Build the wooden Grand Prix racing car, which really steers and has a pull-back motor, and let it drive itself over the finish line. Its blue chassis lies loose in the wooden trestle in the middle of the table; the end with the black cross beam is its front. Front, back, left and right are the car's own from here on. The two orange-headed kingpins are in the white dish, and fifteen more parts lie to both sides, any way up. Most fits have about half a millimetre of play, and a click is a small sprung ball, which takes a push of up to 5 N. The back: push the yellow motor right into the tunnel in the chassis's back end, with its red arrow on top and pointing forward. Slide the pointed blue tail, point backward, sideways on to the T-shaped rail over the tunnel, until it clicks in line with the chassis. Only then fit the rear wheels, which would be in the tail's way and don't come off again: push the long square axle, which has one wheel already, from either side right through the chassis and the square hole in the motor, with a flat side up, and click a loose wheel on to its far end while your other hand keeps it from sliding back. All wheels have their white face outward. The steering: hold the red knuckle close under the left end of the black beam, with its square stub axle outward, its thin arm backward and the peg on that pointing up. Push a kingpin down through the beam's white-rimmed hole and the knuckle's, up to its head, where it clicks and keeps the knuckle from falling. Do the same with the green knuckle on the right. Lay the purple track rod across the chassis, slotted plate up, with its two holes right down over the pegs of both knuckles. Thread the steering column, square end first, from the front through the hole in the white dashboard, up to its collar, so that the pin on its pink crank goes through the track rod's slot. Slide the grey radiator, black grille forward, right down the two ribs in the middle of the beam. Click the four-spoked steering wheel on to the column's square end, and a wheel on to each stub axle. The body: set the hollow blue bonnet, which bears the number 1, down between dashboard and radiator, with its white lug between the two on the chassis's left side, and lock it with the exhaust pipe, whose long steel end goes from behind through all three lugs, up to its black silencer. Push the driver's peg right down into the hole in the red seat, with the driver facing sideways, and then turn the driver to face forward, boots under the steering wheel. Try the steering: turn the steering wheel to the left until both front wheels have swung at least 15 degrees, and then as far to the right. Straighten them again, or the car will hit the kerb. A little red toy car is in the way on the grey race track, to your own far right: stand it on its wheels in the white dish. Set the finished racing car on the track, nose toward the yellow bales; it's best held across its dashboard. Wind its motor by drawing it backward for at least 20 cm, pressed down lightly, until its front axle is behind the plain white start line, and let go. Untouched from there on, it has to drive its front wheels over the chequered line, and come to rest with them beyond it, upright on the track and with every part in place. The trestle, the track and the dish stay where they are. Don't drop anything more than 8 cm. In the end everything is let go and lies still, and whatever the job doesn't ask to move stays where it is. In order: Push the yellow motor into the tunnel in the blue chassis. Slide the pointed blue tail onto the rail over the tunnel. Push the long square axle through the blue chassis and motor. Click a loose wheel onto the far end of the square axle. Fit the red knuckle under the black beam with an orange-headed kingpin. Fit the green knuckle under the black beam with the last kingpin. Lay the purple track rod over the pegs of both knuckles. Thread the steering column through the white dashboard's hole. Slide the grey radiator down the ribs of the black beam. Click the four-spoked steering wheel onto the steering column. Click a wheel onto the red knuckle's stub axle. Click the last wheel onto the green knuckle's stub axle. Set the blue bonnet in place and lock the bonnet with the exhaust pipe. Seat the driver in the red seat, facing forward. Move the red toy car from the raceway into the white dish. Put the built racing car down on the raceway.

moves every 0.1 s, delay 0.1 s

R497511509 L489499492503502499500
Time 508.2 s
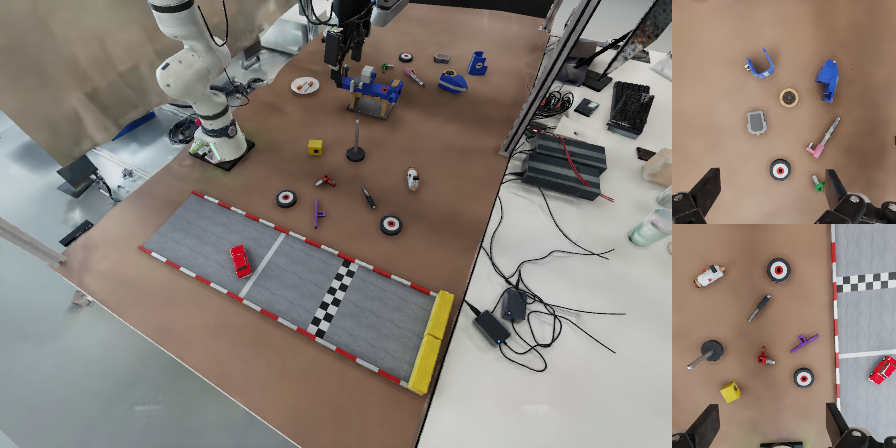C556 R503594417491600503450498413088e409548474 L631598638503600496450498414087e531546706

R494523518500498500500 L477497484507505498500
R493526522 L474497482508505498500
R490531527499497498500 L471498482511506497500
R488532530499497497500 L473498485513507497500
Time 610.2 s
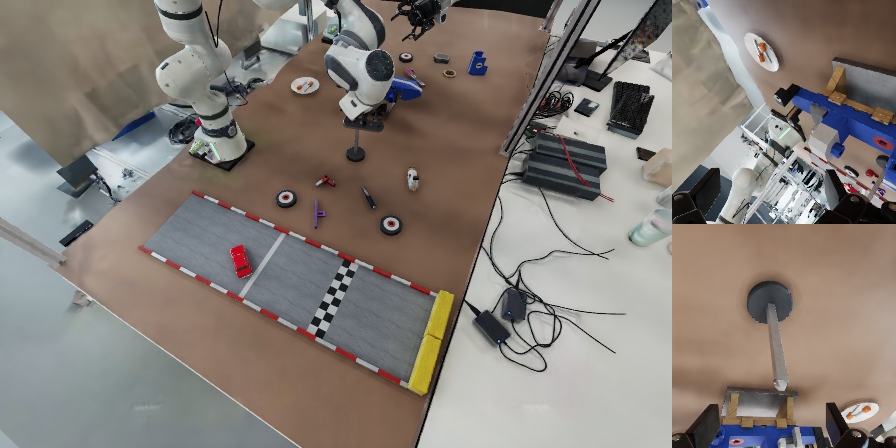C556 R516669477494581559401488507088e421554470 L557651596414538465551564443087e552557695

R491534474511497491500 L498483509489499517500
R495528478508498493500 L500485506490499514500
R499532482507499493500 L501486506491498512500
R504532488505499493500 L501485506491499510500
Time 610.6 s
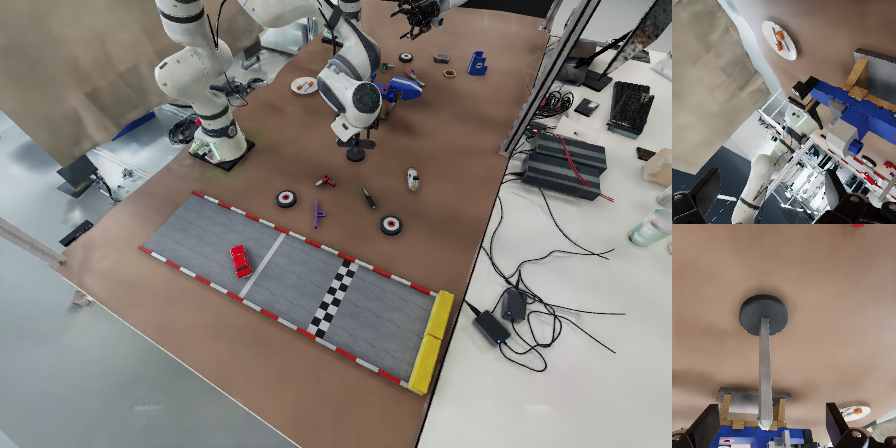C556 R511677473496575566400493503088e423556465 L556649599410526464543567440087e555559696

R506532492504499493500 L500485506491499509500
R507532492503500493500 L501485505492499508500
R508528491502500494500 L502486504492498507500
R509524491501501495500 L502487501493498506500
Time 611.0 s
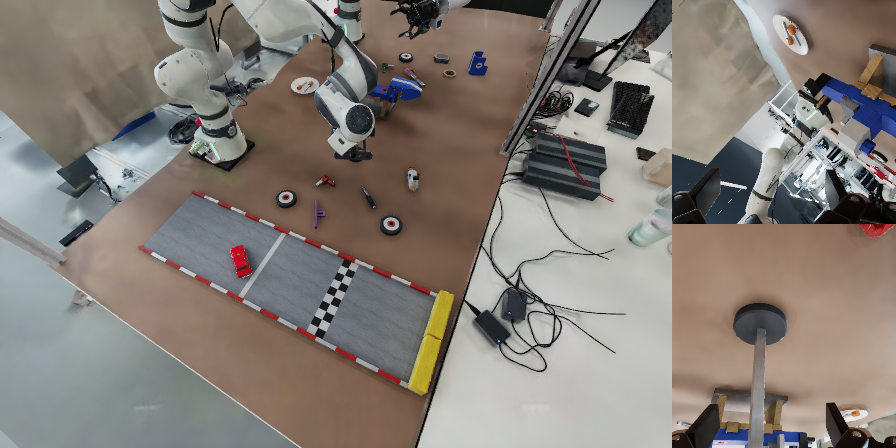C556 R510685474498571571400497501088e426559462 L556648602409520464539568438087e557559696

R510519493500501496500 L503488499493498505500
R511516494499501497500 L503488497493498504500
R511514495499501497500 L503488496493498503500
R512514496498501497500 L503488496494498503500
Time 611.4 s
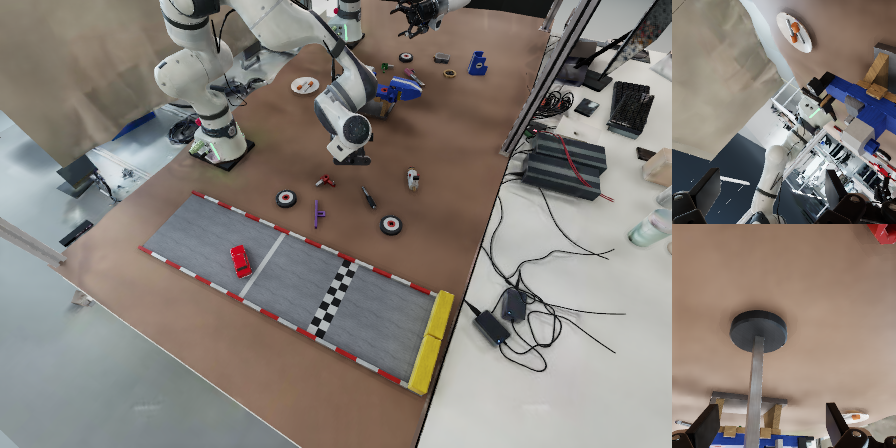C556 R509688474499570572400498501088e428560460 L555648603409519464539568438087e557560697

R512515497498501497500 L503489496494498503500
R512514497498501497500 L503491497495499502500
R511512495498501497500 L502494499496499502500
R511510494498501498500 L501497499
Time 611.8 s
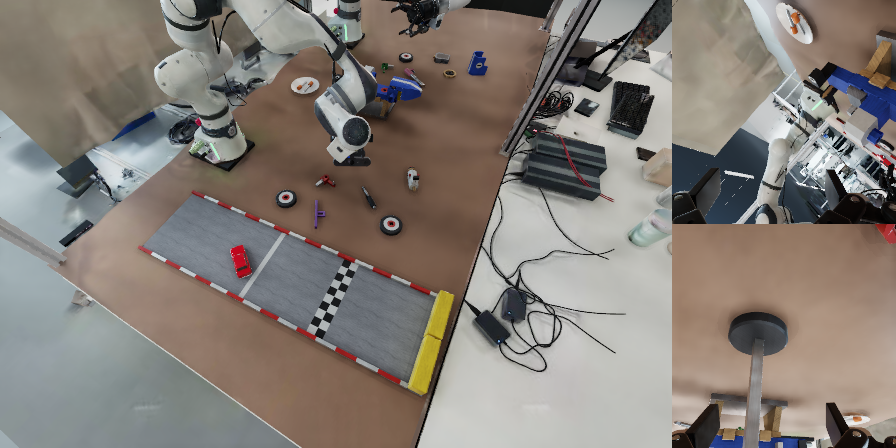C556 R509690475499569572400498500088e428561460 L556645602409515462538566435087e558560697

R512508493498501498500
R512507492498501498500
R512507492498501498500
R512507492498501498500
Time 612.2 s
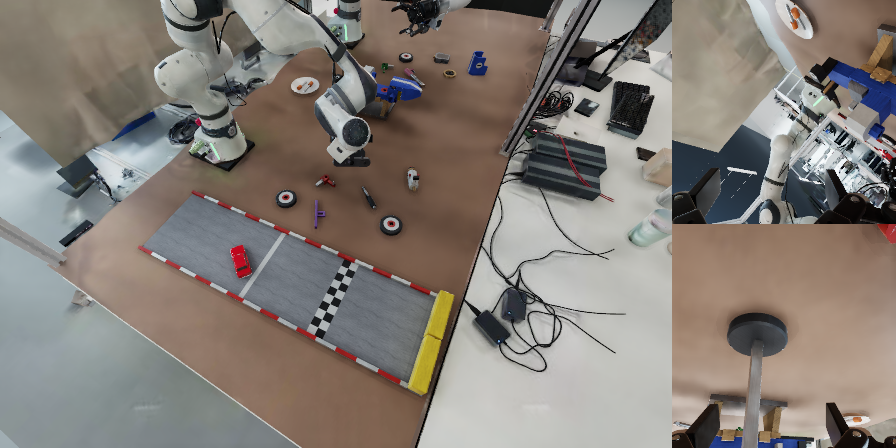C556 R509691475500570572400499501088e429561460 L556645602409514461538566435087e558560697

R511506493498501498500
R510504495
R507502497
R505500499
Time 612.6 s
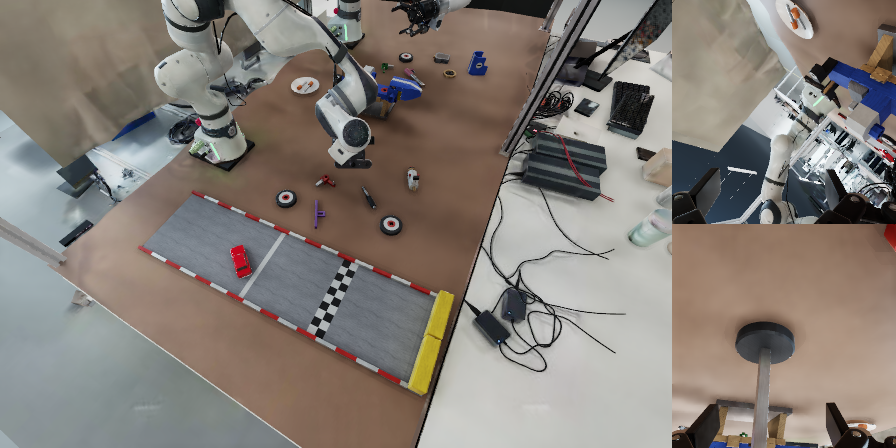C556 R512692474501571571400500502088e429562459 L556645602409514461538566435087e558560697

R502499500
hold
hold
hold
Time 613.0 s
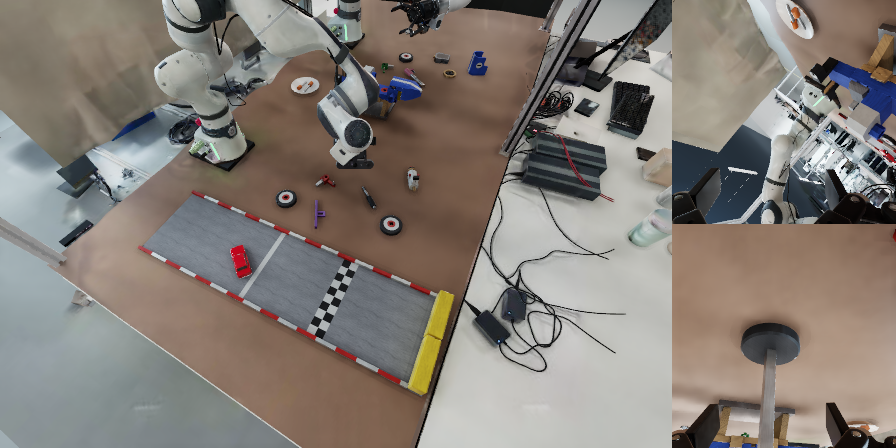C556 R513692474502571571400501502088e430562459 L556645602409514461538565434087e558560697

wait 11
R498499501500506500460
R498499501500512500460
R496500500500516501460
R494501499499519501470
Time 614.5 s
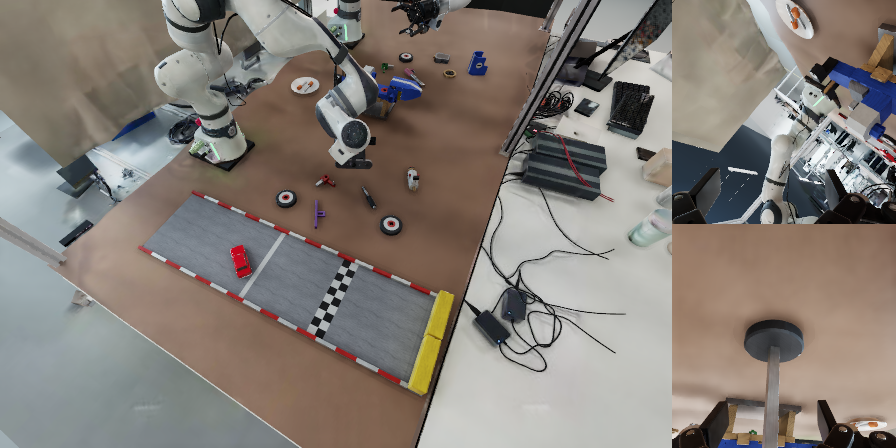C556 R514692475507570571400501509067e429561460 L556645602409514461538565434087e558560697

R493501499499520501479
R493501499499521502488
R494505504498518502500
R497510509498515502500
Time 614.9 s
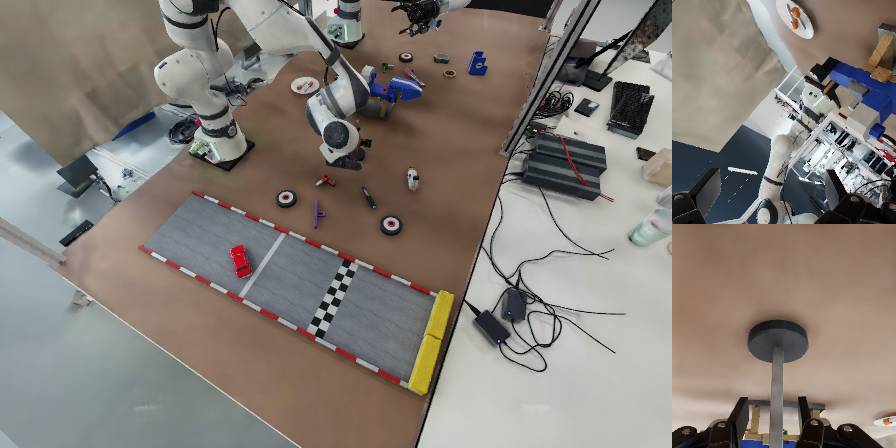C556 R513693475521569569404501528046e426559462 L556645602409514461538566435087e558560697

R499513512498510502500
R500514513499506502500
R502513510499503501500
R502511506
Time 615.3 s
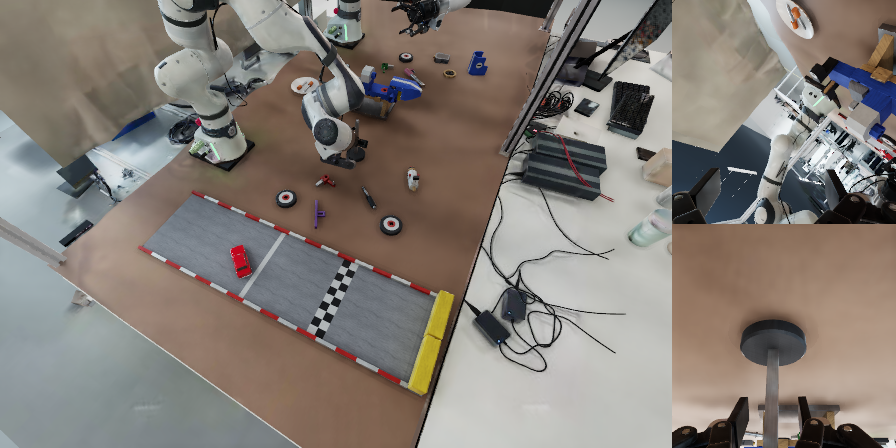C556 R513696479525569567407499536046e426558463 L556645602409514461538566435087e558560697

R503511504
R504512504
R504513505
R504512505
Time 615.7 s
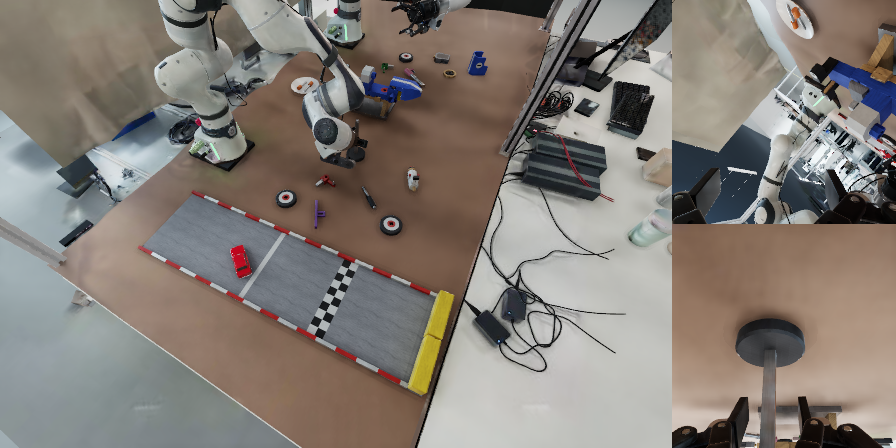C556 R514698481526569567407499537046e427559463 L556645602409514461538566435087e558560697

R505512505
R505512504
R505510502
R505509501
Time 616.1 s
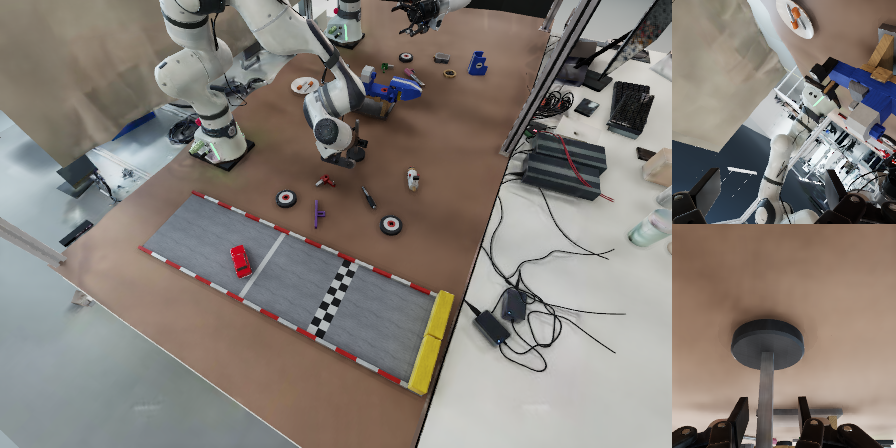C556 R514699483525570567407499537046e428559463 L556645602409514461538566435087e558560697

R504507499498500499482
R505506499498500499482
R504505499499500499485
R504505499499500500494
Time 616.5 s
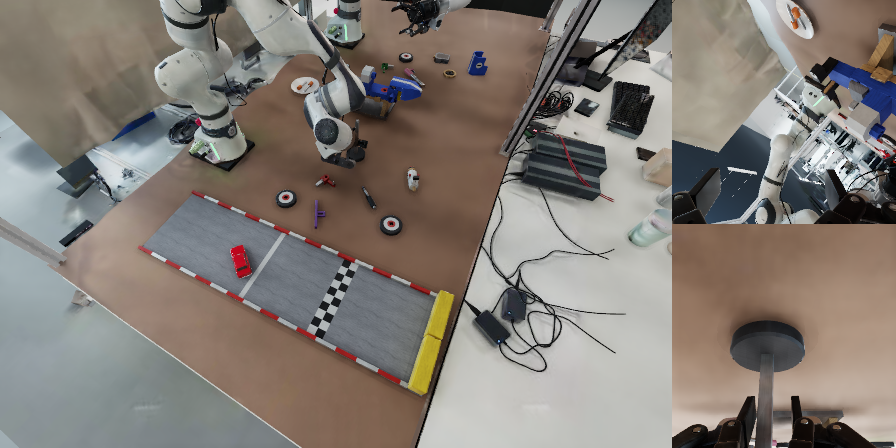C556 R514700483526570567407499537027e428560463 L556645602409514461538566435087e558560697

R504505499
R503504499
R503502499
R503501499
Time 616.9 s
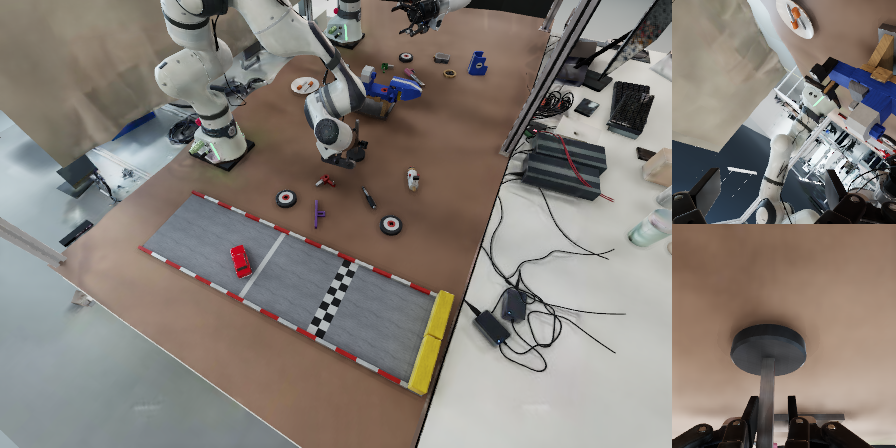C556 R514701483526570566407499537028e429560463 L556645602409514461538566435087e558560697

R502500499
hold
hold
hold
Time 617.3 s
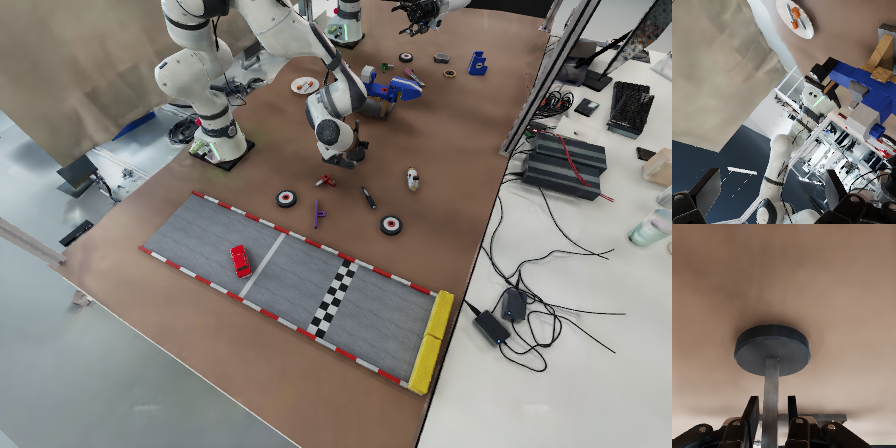C556 R515701482526570566407500537028e429560463 L556645602409514461538566435087e558560697

hold
R499500500500500500472
R499500500500500500472
R499500500500500500474
R499500500500500500484
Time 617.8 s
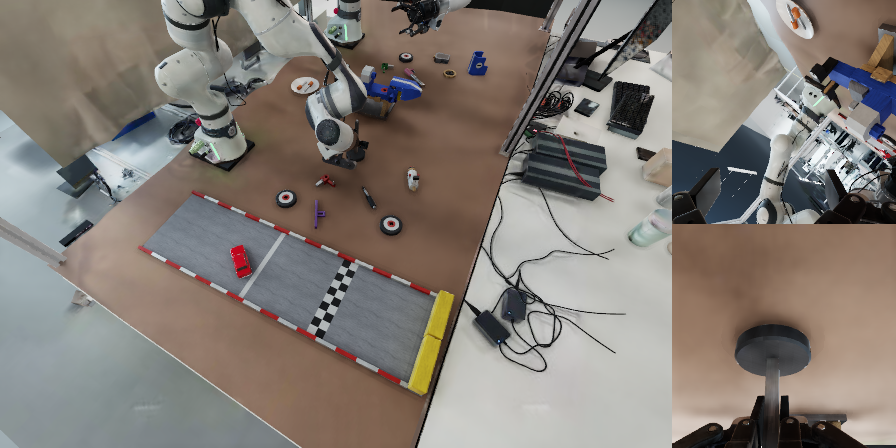C556 R515701482526570566407500537013e429560463 L556645602409514461538566435087e558560697

R499500500500500500487
R499500500500500500487
R499500500500500500487
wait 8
R499485501
R499470502500499499490 L500500500501500500500
R499465502
R500455511502497497490
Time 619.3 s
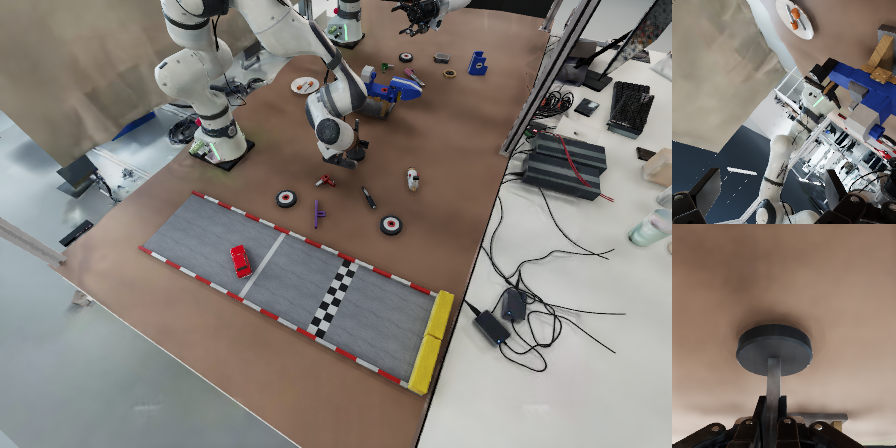C556 R516699482527570566407502537013e428559464 L556645602409514462538566435087e558560697

R499450521504494495490
R499448528505492494490
R500450534506491491490
R502453537506490489490
